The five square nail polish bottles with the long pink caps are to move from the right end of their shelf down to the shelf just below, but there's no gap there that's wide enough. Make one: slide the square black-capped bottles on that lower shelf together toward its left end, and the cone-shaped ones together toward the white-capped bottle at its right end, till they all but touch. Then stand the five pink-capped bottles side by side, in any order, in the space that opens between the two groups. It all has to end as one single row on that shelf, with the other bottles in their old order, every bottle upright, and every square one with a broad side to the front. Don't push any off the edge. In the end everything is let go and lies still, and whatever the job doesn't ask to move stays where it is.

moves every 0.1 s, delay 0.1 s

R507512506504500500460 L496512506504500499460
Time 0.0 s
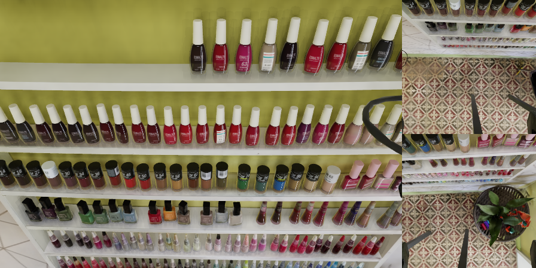C540 R572566302501588547600501494098 L422564306500589546600501499098

R515523512507500500460 L492524512508500499460
R518528512509499500460 L491530512509501498460
R516527510511498499473 L493530510509503498475
R515525511512497499485 L494529511511504499486
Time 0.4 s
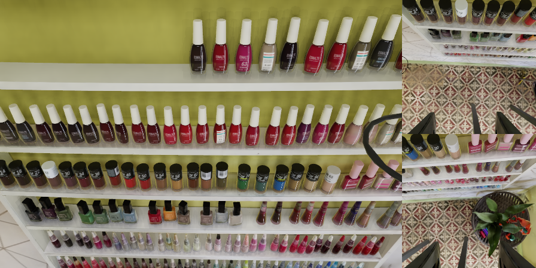C540 R577574306503586551600501492048 L418572310499586552600501501047

R513524510511497500500 L496528511511504499500
R514526512511496500500 L496529511510504499500
R515526513512496500500 L495529512511504499500
R514525512511496500500 L495528512511504499500
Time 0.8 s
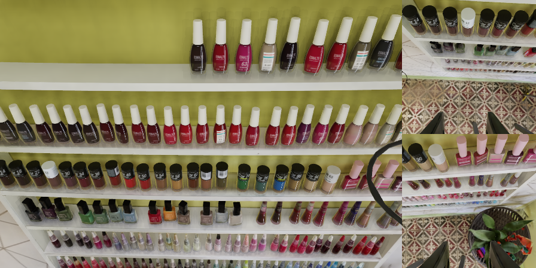C540 R585586311505578563600501492033 L414584316498578563600501502034

R513525511511496501500 L495529511510505499500
R513526513512496501500 L495529512511505499500
R513527513511496501500 L496528512511505499500
R513532513509496502500 L496531512510505498500
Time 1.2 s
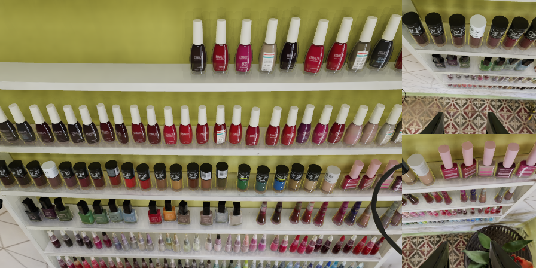C540 R592595316505568573600500492033 L410594321498568573600501501034

R514534514509497502500 L495534513509505498500
R513532513509497502500 L496536512508504498500
R513533513509497502500 L496537512508504498500
R515533513510497502500 L496537512508504498500
